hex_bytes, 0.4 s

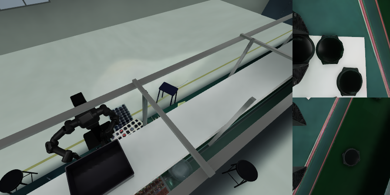R -772 1964 448, 35 91 -23, -54 -1 -84, 74. L -576 2038 715, 9 94 -33, -97 1 -24, 56. Camera 2054, 0 78 63, 100 0 0

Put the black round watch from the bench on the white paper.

80080080080080080050E80D8018148008008008B9
